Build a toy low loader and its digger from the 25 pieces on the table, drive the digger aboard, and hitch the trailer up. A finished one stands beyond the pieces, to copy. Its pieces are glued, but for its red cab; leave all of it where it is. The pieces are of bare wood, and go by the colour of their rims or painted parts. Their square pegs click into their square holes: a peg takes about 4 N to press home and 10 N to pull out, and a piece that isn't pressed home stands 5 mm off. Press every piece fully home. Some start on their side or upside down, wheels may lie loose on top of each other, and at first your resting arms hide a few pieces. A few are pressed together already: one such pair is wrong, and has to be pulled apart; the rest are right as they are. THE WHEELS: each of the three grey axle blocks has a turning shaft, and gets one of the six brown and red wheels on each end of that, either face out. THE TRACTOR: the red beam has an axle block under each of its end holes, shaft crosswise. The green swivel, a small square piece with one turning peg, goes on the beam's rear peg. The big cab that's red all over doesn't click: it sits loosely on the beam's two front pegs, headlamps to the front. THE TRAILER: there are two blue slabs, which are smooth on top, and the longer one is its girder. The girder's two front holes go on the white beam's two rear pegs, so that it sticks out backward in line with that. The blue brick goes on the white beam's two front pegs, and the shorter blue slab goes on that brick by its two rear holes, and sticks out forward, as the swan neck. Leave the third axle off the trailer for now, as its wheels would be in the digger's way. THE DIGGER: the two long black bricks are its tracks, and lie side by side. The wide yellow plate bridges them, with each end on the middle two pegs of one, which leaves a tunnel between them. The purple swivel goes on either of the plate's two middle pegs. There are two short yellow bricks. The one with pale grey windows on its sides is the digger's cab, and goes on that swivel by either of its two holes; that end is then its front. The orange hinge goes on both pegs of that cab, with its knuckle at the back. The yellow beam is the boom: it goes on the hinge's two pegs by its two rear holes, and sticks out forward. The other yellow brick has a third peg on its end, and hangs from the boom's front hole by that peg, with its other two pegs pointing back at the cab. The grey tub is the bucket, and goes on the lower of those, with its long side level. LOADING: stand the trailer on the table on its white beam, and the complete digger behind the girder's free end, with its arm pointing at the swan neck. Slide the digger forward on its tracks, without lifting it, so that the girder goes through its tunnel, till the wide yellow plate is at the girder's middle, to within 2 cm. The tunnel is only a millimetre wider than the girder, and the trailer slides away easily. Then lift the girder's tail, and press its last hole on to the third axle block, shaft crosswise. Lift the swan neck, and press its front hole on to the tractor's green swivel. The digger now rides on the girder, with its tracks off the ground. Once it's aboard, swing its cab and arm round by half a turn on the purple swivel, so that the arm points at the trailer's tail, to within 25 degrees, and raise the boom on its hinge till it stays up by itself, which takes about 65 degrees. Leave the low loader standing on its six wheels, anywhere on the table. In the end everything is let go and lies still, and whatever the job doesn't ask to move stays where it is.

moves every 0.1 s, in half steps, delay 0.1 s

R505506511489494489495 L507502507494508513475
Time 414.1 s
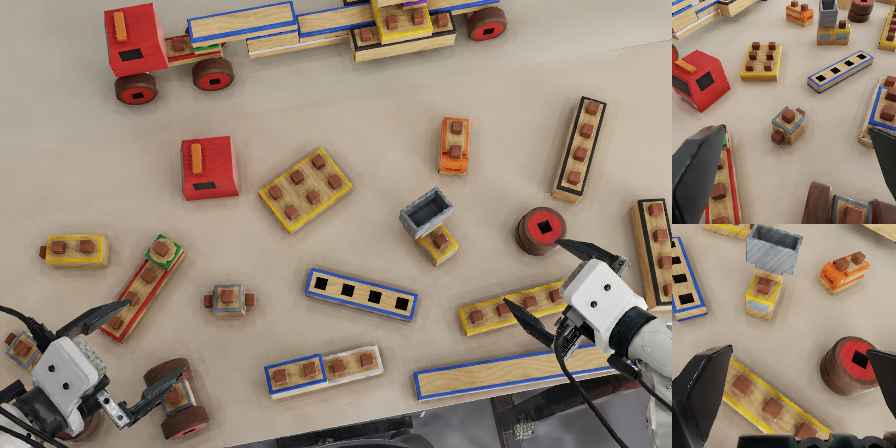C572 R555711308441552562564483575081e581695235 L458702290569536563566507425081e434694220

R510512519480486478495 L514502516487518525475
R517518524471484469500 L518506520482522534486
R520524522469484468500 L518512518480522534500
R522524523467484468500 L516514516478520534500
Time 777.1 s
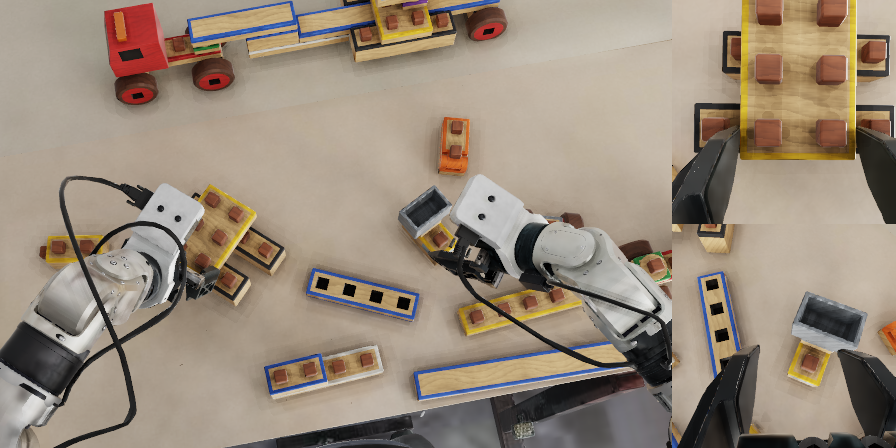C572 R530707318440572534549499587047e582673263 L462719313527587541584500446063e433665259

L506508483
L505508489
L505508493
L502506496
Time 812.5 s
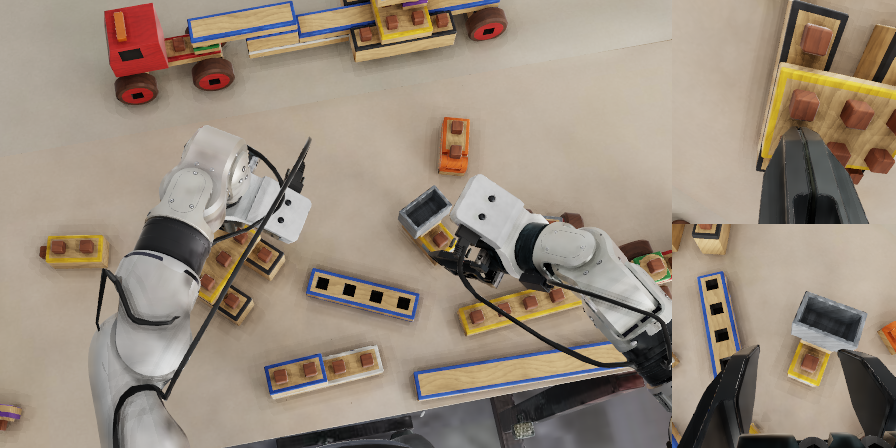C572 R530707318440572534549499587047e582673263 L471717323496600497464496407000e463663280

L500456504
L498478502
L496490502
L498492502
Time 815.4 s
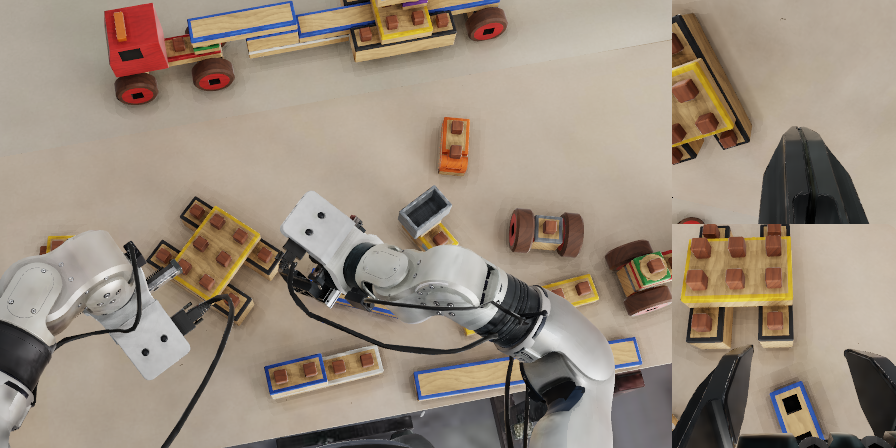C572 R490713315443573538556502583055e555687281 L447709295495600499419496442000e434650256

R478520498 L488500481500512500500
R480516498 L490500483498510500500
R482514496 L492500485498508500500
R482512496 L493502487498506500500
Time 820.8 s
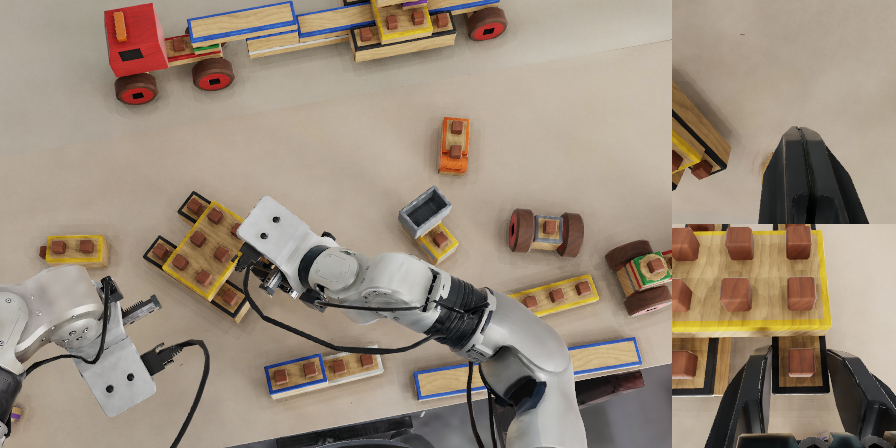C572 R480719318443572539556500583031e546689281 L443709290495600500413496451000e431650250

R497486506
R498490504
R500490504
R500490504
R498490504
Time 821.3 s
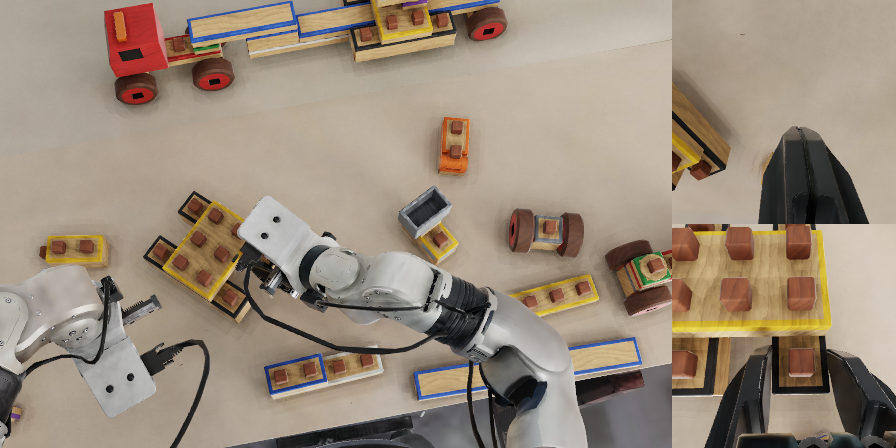C572 R480718318443572539556500583031e546689282 L443709290495600500413496451000e431650250

R498490504
R497490506
R497490506
R499490506
R497490506
R497490506
R493492495502486502490
R486492484502470502490
R482492480502460502490
R480492480502458502490
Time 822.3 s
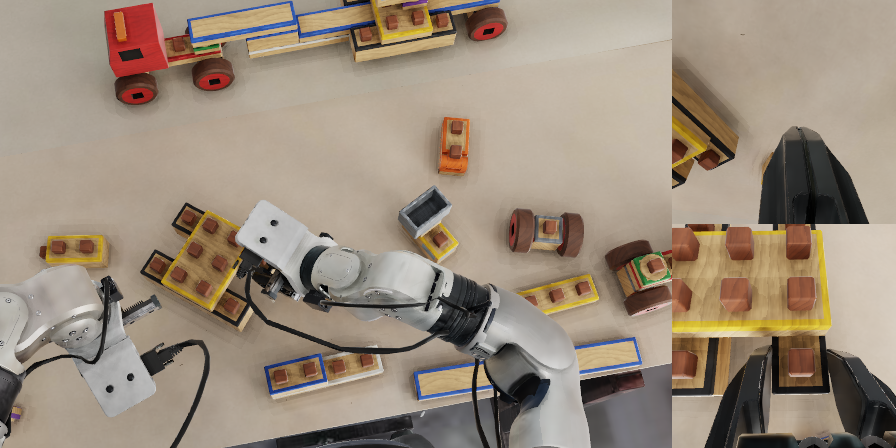C572 R479718315438573529544501590031e547687282 L443709290495600500413496451000e431650250

R480494480502458502490
R482496480502458502490
R482498480502458502490
R484498482504458502490
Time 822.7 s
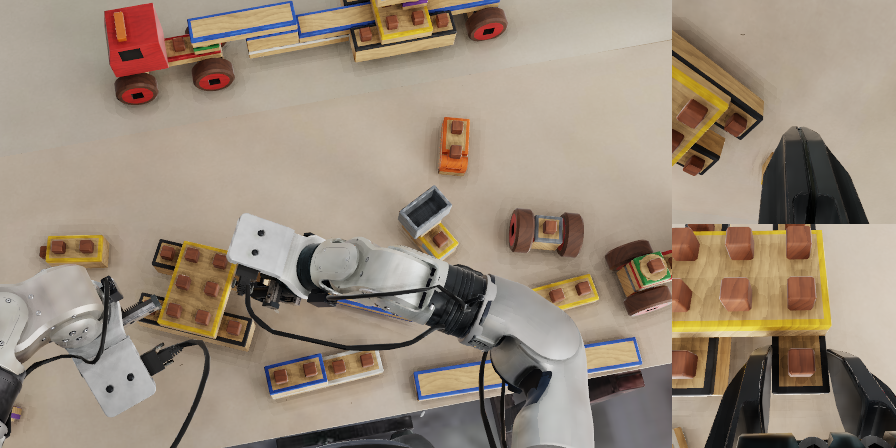C572 R475719310432573511519503598031e547683284 L443709290495600500413496451000e431650250

R484502482504460502490
R484506482502462502490
R487504490502474502490
R494504501504488502490
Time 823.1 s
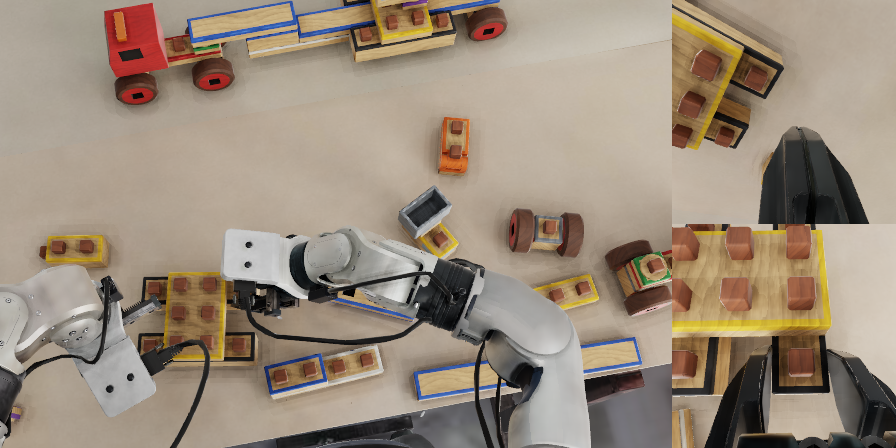C572 R473721306431573496497503600031e545682285 L443709290495600500413496451000e431650250

R496506504
R496506504
R498508504
R497506506
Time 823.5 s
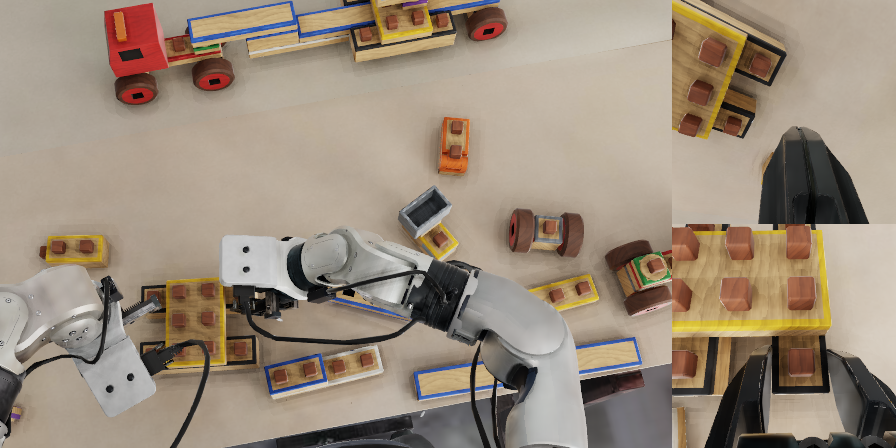C572 R473723306432573495495502600031e544683284 L443709290495600500413496451000e431650250

R497506506
R498506504
R498504504
R500504502
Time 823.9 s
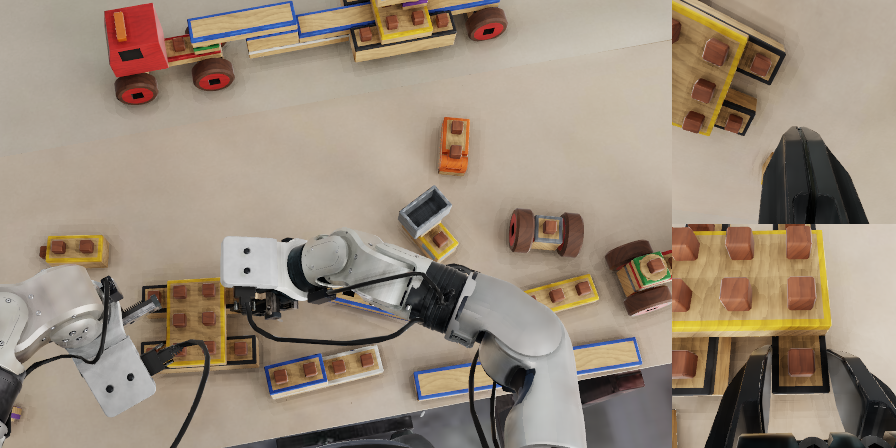C572 R472724306431572496495501600031e544683284 L443709290495600500413496451000e431650250

hold
hold
hold
hold
hold
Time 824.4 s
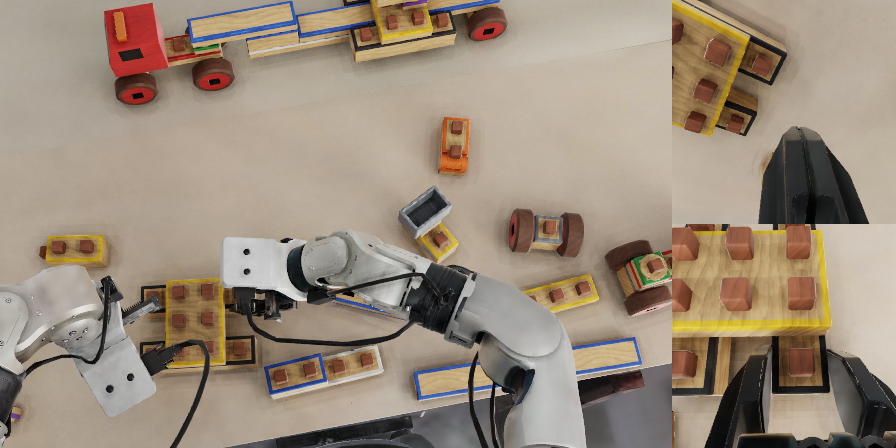C572 R472724306430572496495501600031e543684284 L443709290495600500413496451000e431650250

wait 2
R500500500
R500498498
R500498498500500500517
R500498498500500500517
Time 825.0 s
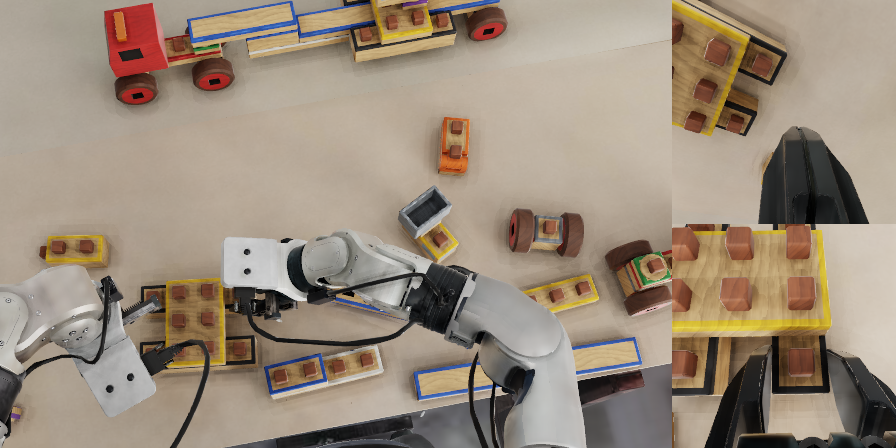C572 R472725306430572496495501600033e544684284 L443709290495600500413496451000e431650250

R500498500500500500514
hold
hold
hold
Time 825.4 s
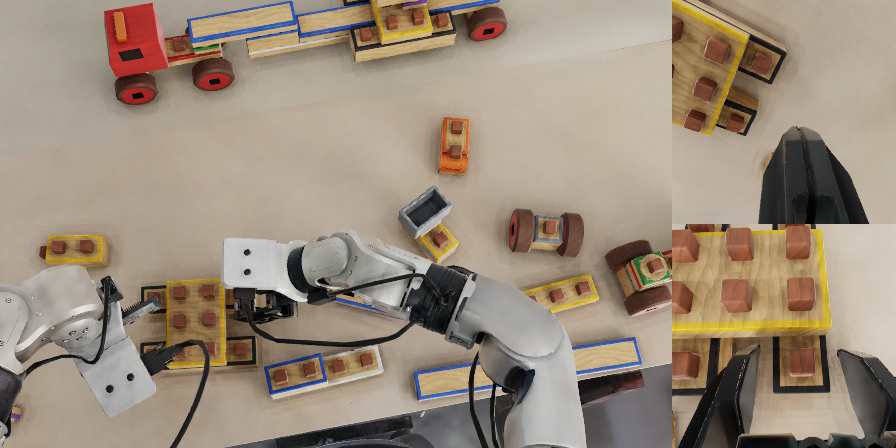C572 R472725306431572496495501600046e544684284 L443709290495600500413496451000e431650250

hold
R504490500
R512484501
R520474500
R522466500
R514474498
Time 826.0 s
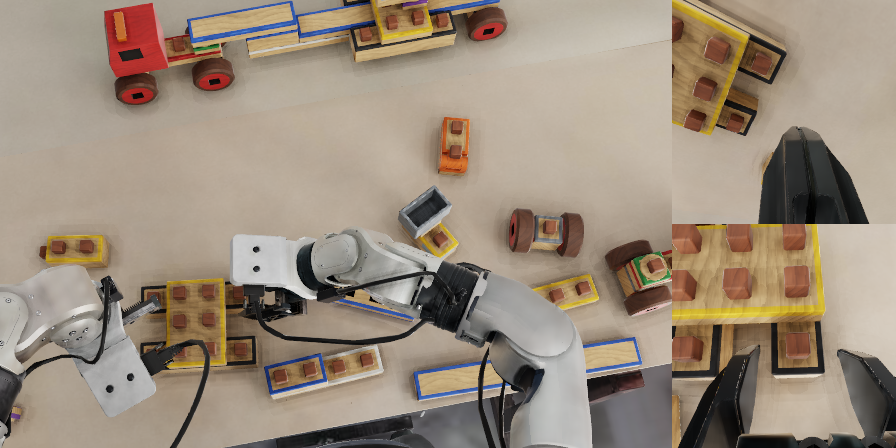C572 R476722307431572496496501600047e546683284 L443709290495600500413496451000e431650250

R502484496
R496490498
R498492502
R498494502
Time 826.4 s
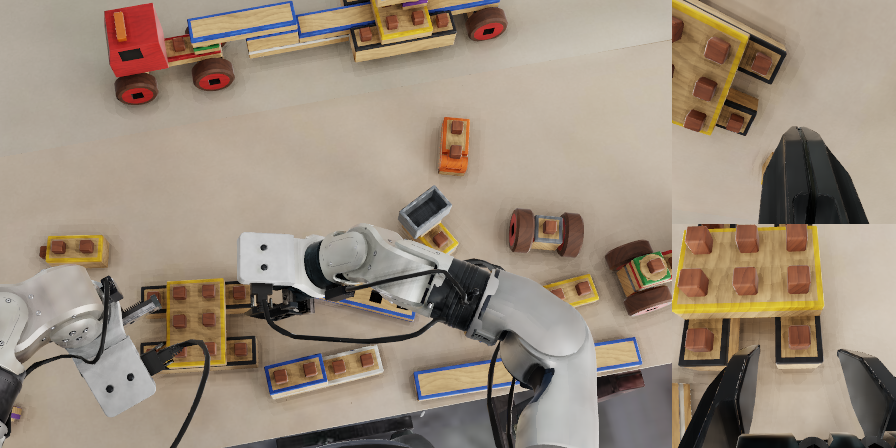C572 R477721306431572495495502600047e548682284 L443709290495600500413496451000e432650250

R498494502
R498494502
R498494502
R498492502
R498494502
R498494502
R498494502
R498494502
R498494502 L500480500
R498496502 L500460500
R498496502 L500466500
R498496502 L500484498
hold
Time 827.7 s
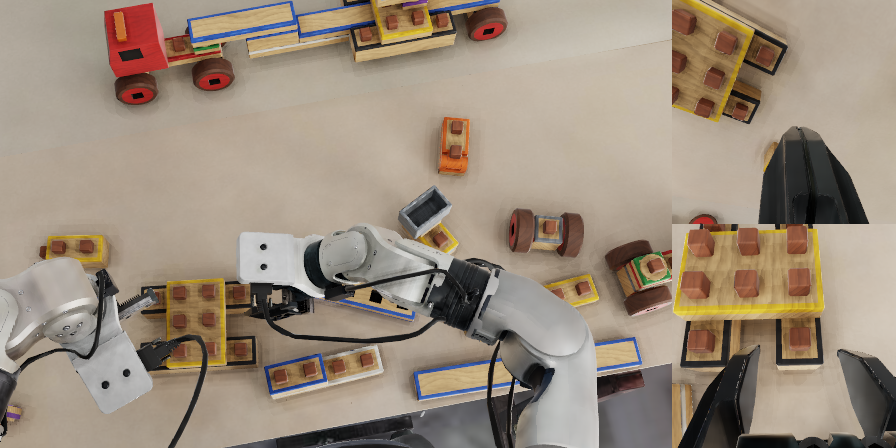C572 R477720306431572495495501600047e548681284 L443704290496600500413496451000e432649250

hold
hold
hold
L504498502e500500502
L509500507502494496500e500502502
